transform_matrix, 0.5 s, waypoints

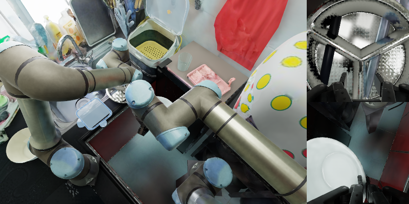R 161 -22 281, 11 -7 -99, -91 39 -13, 6. L 542 148 44, 0 0 -100, 46 89 0, 52. Camera -107 -45 970, 48 2 -88, 6 -100 1
right matrix: -0.393 -0.913 0.112 0.161 -0.919 0.387 -0.069 -0.022 0.019 -0.130 -0.991 0.281; gripper: 0.006
left matrix: -0.885 0.465 -0.001 0.542 0.465 0.885 -0.001 0.148 0.001 -0.001 -1.000 0.044; gripper: 0.052

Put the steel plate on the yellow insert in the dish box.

right matrix: -0.393 -0.913 0.113 0.161 -0.919 0.387 -0.068 -0.022 0.018 -0.131 -0.991 0.281; gripper: 0.000
left matrix: -0.885 0.465 -0.003 0.542 0.465 0.885 0.000 0.149 0.002 -0.001 -1.000 0.021
